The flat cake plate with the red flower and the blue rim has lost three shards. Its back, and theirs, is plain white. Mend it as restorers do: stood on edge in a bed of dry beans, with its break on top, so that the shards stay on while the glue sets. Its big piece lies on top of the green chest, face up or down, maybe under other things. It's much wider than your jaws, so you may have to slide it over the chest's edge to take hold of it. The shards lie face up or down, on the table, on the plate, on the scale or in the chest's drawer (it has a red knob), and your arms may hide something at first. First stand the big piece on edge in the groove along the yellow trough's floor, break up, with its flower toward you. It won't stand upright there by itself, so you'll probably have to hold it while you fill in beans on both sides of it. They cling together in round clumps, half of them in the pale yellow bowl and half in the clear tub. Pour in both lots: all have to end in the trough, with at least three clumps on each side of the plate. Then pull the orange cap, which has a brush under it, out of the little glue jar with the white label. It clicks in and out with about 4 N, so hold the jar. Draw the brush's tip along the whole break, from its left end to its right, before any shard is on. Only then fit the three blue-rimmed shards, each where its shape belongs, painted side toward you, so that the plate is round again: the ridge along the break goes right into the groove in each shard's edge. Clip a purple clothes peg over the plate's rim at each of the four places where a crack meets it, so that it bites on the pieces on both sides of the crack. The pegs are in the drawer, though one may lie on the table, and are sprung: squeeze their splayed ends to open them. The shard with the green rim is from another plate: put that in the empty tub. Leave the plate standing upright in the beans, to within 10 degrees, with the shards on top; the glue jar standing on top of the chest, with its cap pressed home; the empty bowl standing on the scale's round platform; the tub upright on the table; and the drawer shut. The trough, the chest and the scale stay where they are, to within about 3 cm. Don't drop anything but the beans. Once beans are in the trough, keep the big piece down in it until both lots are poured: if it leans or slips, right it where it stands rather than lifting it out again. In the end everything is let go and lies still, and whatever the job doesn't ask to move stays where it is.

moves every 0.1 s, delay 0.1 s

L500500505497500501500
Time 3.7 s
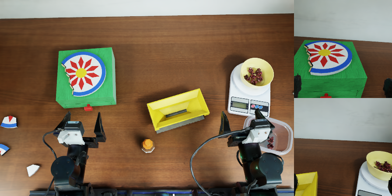C569 R567677305493506600600499507095 L448679305508509599599492493095

L500501511495501502500
L500502526488502505500
L500497537483503509500
L500492554477506512491
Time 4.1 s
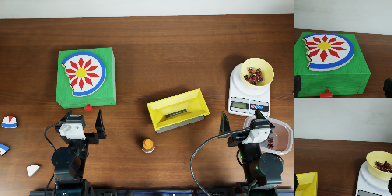C569 R567677305493506600600499507095 L447684310508522597600492494095

L500487566475509515491
L501485574474513515491
L503486576474516515495
L505484578476520513493
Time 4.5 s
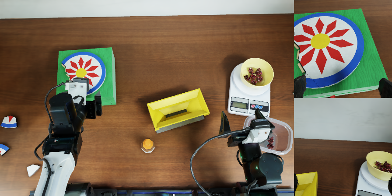C569 R567677305493506600600499507095 L446688330509560579599500488083

L505484581477522511495
L506486579478522509490
L506488576480522507492
L507489566485520505500
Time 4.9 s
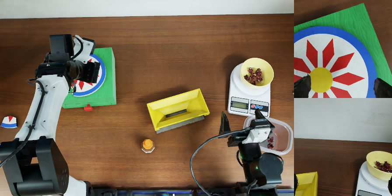C569 R567677305493506600600499507095 L446688355514589543595500467070

L507491558490518502500
L507492542495514501500
L507494532498511500500
L508495519501508499500
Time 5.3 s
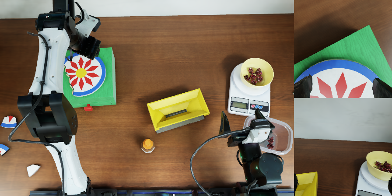C569 R567677305493506600600499507095 L445687368516595527590497457070

L508496513503506499500
L508497507502504498500
L508497507502503498500
L508499506502503498500
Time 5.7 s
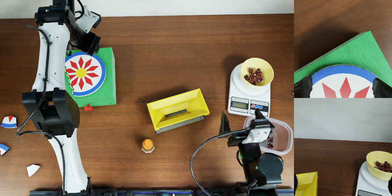C569 R567677305493506600600499507095 L445686370517595527589498454070

L508501506501503498500
L506501505501503498500
L504501503
hold
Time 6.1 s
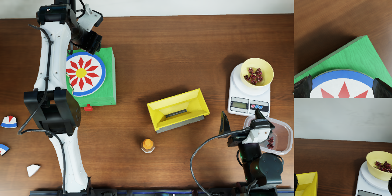C569 R567677305493506600600499507095 L447686372519594528587497451070

hold
hold
hold
L499505500
L499511500
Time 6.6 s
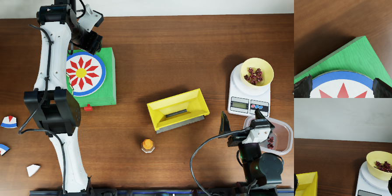C569 R567677305493506600600499507095 L447686372520594528587497451070

L499522498
L499527494
L499522493
L499514493
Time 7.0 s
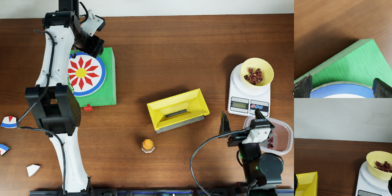C569 R567677305493506600600499507095 L447696373520594527587496451070

L499504495
L498500495
L498494495
L498493495
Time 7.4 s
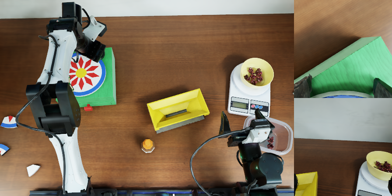C569 R567677305493506600600499507095 L448701373520594527587496451070

L498493495
L498493495
L498493495
L498493495
L496494492
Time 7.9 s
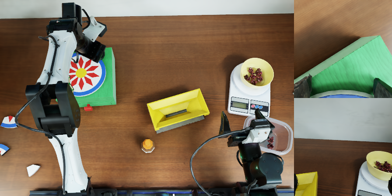C569 R567677305493506600600499507095 L448701372520594527587496450070

L495495489
L493498485
L491503482
L489507480
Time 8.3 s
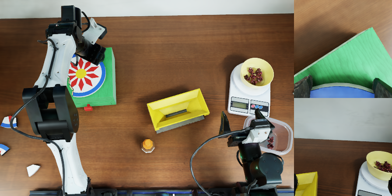C569 R567677305493506600600499507095 L448700369520594529586497449070

L486510477498498501500
L484511475496498501500
L483512473495498501500
L481512474495498501500
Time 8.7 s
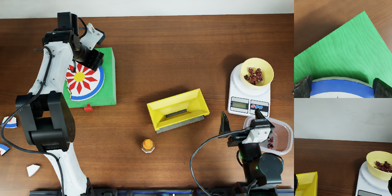C569 R567677305493506600600499507095 L447699364521593531586497449070

L480513473496498502500
L480511475496498503500
L482509475496498503500
L484507480496499503500
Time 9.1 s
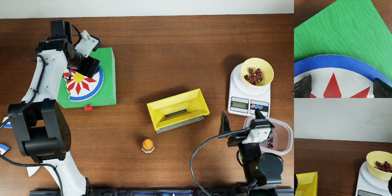C569 R567677305493506600600499507095 L444699356523592531586496449070

L485505483496498503500
L487504489497498503500
L488505492497498503500
L489505493497498503500
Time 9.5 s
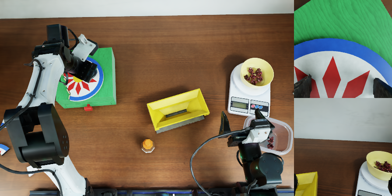C569 R567677305493506600600499507095 L442699353522593530586496449070

L490504494497498503500
L490505494497498503500
L490504494497498503500
L492497497500498502500
L495490500503498501500
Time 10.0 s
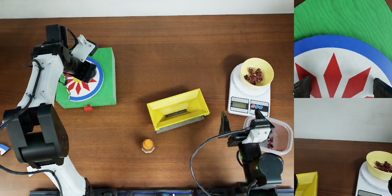C569 R567677305493506600600499507095 L441699352521593529586496450070

L492480498505494497500
L490471496506490492500
L477475481507477481500
L469485465507467469500
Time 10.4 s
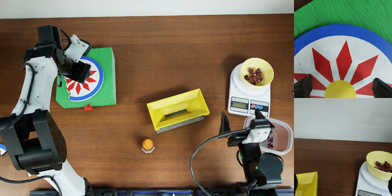C569 R567677305493506600600499507095 L436694350520592534590497456070

L470493454508461461494
L478495452509461457494
L492493451511463455494
L497491452513465454500
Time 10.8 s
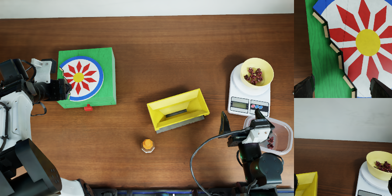C569 R567677305493506600600499507095 L420695330529579555594465501063

L505491453514467454500
L509491455516469454500
L516492457518473454495
L520492458520475455495
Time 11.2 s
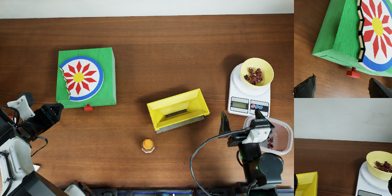C569 R567677305493506600600499507095 L418696313529560575571434525060

L520497471520479457492
L517500484520482460494
L514503505516488461485
L515505519512493460487
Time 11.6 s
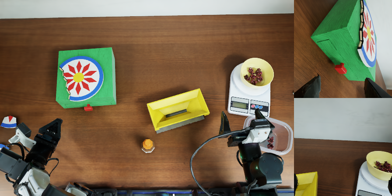C569 R567677305493506600600499507095 L419698303520533592542412522048

L518504519505497459494
L525507512499500457500
L519503506497501468500
L512503503496502477500
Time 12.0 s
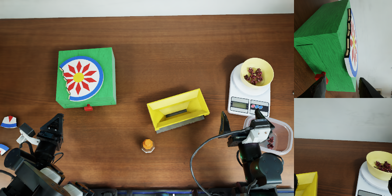C569 R567677305493506600600499507095 L422698309520515597518402512039

L507502502497502486500
L506501502499503492500
L506501502499503495500
L506501502500503496500
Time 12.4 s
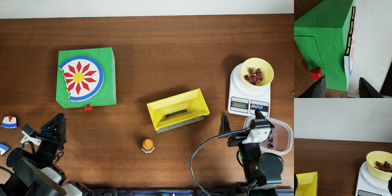C569 R567677305493506600600499507095 L423699309521515597505401515039

L505499502500503497500
L504499501500502498500
L502498501
L501498501
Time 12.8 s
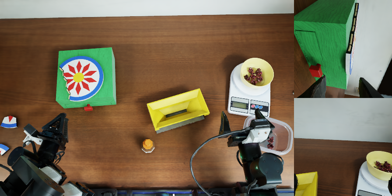C569 R567677305493506600600499507095 L424699309523515596502401516039

L500498501
L499498501
L499498501
L499498501
L498498501
L498498501
L498498501
L498499501
L498499501
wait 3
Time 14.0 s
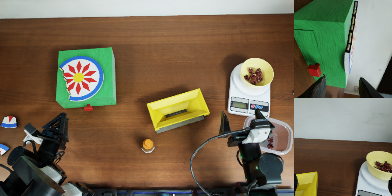C569 R567677305493506600600499507095 L424699309524515596502401515039

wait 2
L501498503499501502500
L502495505498501504500
L506487512496502510500
L506482519493503517500
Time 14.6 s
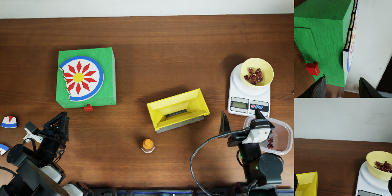C569 R567677305493506600600499507095 L426698310527517595502402517039

L506473529490506527509
L505468535488508536509
L503467541488513544509
L501471544487516548505
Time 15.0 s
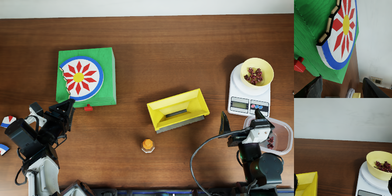C569 R567677305493506600600499507095 L434689319536537586522407530048

L498481547487520549507
L497492549486523548505
L496502552486527547506
L496507554486530545505
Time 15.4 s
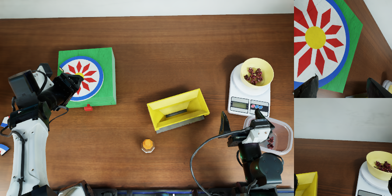C569 R567677305493506600600499507095 L439680335536564568566431531057

L495512555487533543512
L495514555487536541510
L494514551488537538500
L494513548489537534500
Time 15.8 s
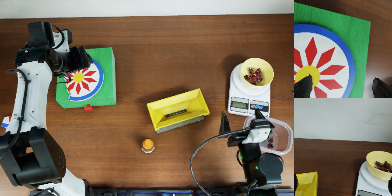C569 R567677305493506600600499507095 L442681353528586542593465510070

L493512540491533528500
L493512534492529524500
L493511522494522518500
L494511516496516514500
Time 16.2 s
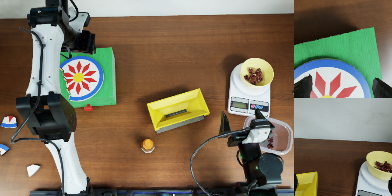C569 R567677305493506600600499507095 L443683366517595525597488480070

L493510507497509510500
L494510503497505507500
L495511498496502505500
L496512498496501503500
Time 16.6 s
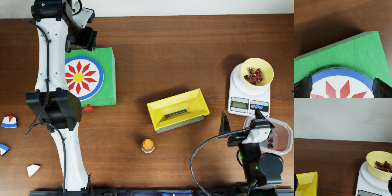C569 R567677305493506600600499507095 L443682370512596524595495470070

L496513497496501503500
L497513497496501503500
L497512497496501502500
L499511497496500501500
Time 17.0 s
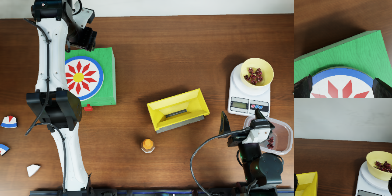C569 R567677305493506600600499507095 L442683370511597523595497469070

L500508497497500501500
L500503499
hold
hold
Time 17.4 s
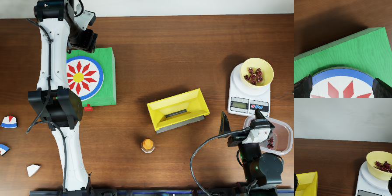C569 R567677305493506600600499507095 L442686369510597520595497469070

hold
hold
L500498500
L500497500
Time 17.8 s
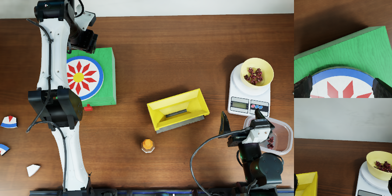C569 R567677305493506600600499507095 L442686369510598520595497469070

L500497500
L500503500
L499510499
L499516498501501499500
L498512497503501500500
L498505498504501500500
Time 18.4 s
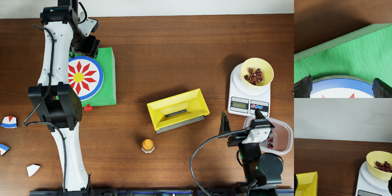C569 R567677305493506600600499507095 L442696369510598516595496469070

L497501499504501500500
L497497501504500500500
L497495501504500500500
L497493500504500500500
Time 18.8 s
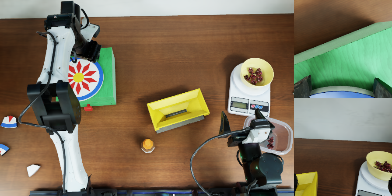C569 R567677305493506600600499507095 L442701368510598517595496468070

L497493500
L497493500
L497493500
L497493500
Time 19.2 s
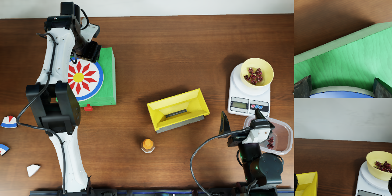C569 R567677305493506600600499507095 L442701368510598518595497468070

L497493500
L497494495
L497496490
L496500484
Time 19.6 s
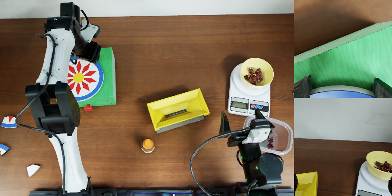C569 R567677305493506600600499507095 L442701368510598520594497467070

L495505481
L493506477
L491508474497499499500
L490507472496498499500
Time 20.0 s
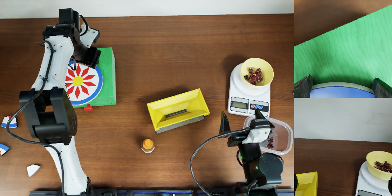C569 R567677305493506600600499507095 L442700363510597523594499466070

L490507473496498499500
L492503477496498499500
L493501481496499499500
L494501487497499499500
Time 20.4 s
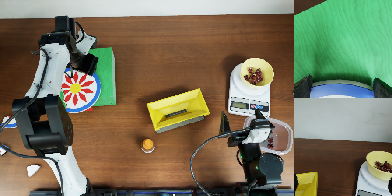C569 R567677305493506600600499507095 L440699356510597523594498466070

L495502491497499500500
L495502494497499500500
L495503495497498500500
L495502496
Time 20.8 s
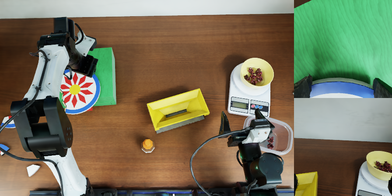C569 R567677305493506600600499507095 L440699355510597522594498466070

L495502496
L496495497500498499500
L497489500503498499500
L492479499506494496500
L488470498508491493500
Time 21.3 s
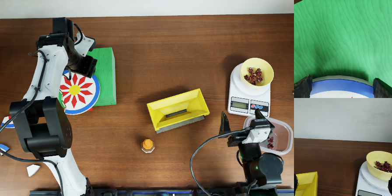C569 R567677305493506600600499507095 L439699354510597522594498467070

L477473484510479482500
L469482470512468471500
L468491458513462464494
L475493455514462460494
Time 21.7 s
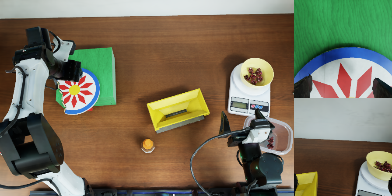C569 R567677305493506600600499507095 L428694345517592534598486490069

L489492454516465458494
L496491454517467457500
L505491453519469457500
L510490453520471458500
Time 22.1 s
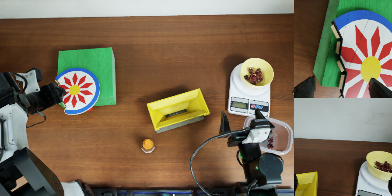C569 R567677305493506600600499507095 L418695326528576558583451525062

L518491454522474458495
L521491456523477459495
L524496464523481461493
L524500473523484463495
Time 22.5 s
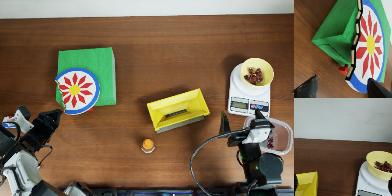C569 R567677305493506600600499507095 L419697308526551582550420534056

L521503496520489465484
L519505514517494465486
L521503517509498463493
L528506510500502459500
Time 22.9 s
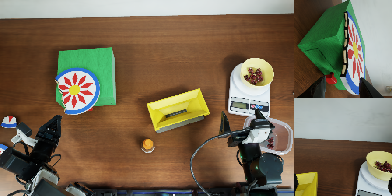C569 R567677305493506600600499507095 L421698308519521596533407514039

L521503504497502469500
L513501502497502479500
L509500501498502488500
L507499502500503493500
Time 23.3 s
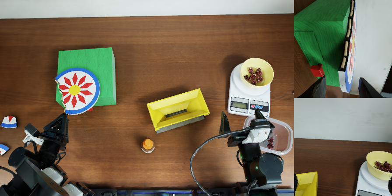C569 R567677305493506600600499507095 L425699309523516596507401515039

L506499502501503496500
L506499502500504496500
L506499501500503497500
L503498501
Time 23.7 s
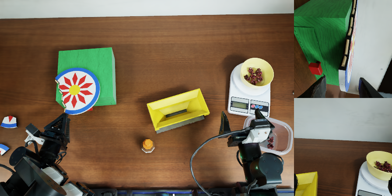C569 R567677305493506600600499507095 L426700309525516596502401516039

L501496501
L500498501
hold
hold
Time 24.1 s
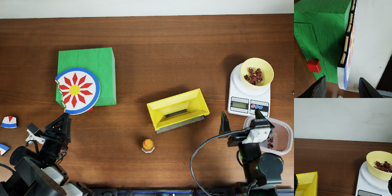C569 R567677305493506600600499507095 L427699309526515595502401515039

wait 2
L502502507500503501500
L504503512500505501500
L502503511500504500500
L499501511
L499502511
